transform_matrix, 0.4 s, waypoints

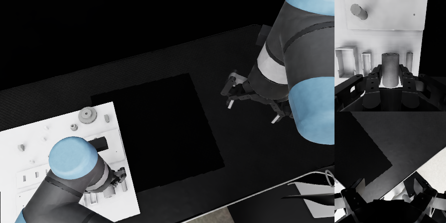R 323 -247 302, -3 0 -100, -66 -76 1, 85. L 329 122 60, 0 1 -100, 0 -100 -1, 30. Camera 159 -1 775, 42 -14 -90, -32 -95 0
right matrix: 0.755 -0.655 -0.026 0.323 -0.655 -0.755 0.003 -0.247 -0.021 0.014 -1.000 0.302; gripper: 0.085
left matrix: 1.000 0.000 -0.003 0.329 0.000 -1.000 0.008 0.122 -0.003 -0.008 -1.000 0.060; gripper: 0.030

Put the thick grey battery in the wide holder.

right matrix: 0.755 -0.655 -0.026 0.323 -0.655 -0.755 0.003 -0.247 -0.022 0.014 -1.000 0.301
left matrix: 1.000 -0.019 -0.003 0.334 -0.019 -1.000 -0.001 0.207 -0.003 0.001 -1.000 0.085; gripper: 0.000
